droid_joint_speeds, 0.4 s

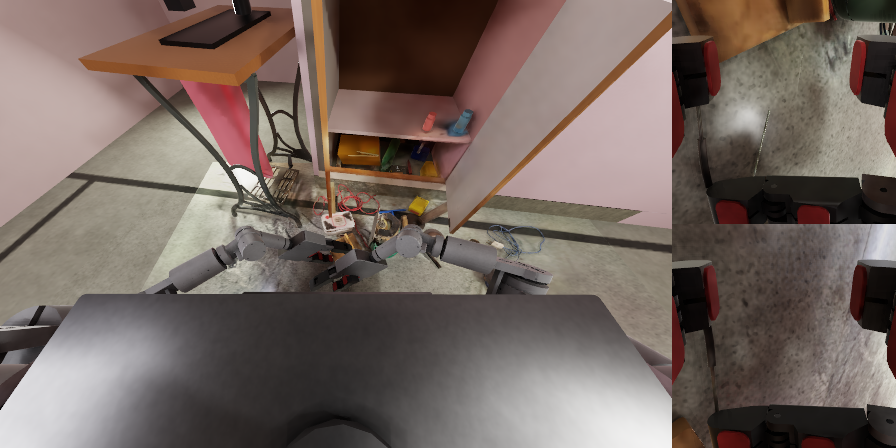R joints 134 -83 11 71 79 -50 39, 351 53 86, -17 64 -75, -10 74 66, 106. L joints -100 -83 143 -88 -33 50 -53, 498 -12 90, 17 -67 -73, 5 -73 68, 106. Torso joints 10. Base. Camera 139 1 931, 54 0 -84, 0 -100 0

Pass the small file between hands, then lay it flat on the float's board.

[0.00, 0.00, 0.00, 0.00, 0.00, 0.00, 0.00, 0.00, 0.00, 0.00, 0.00, -0.01, 0.01, 0.00, 0.00, 0.00, 0.000, 0.011, -0.005, 0.000]
